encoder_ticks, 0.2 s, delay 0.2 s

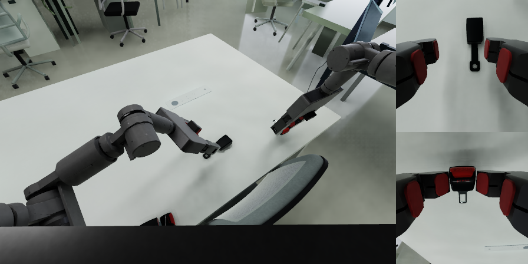R joints 1 75 -27 -36 -66 -62 -10, 720 -423 54, 21 10 -97, -45 89 0, 30. L joints -118 -103 149 -88 -6 77 -13, 636 -43 82, 42 -44 -79, -80 -60 -9, 106. Torso joints 582. Base. Head 0 52. Camera 139 -2 764, 62 -1 -79, -1 -100 0
2058,2897,1744,1637,1300,1341,1931,30,709,875,3748,1042,1977,2928,1899,106,582,0,0,2048,2048,2639

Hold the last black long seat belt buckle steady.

2058,2897,1744,1637,1300,1341,1931,20,709,875,3748,1042,1977,2928,1899,106,582,0,-20,2046,2048,2639
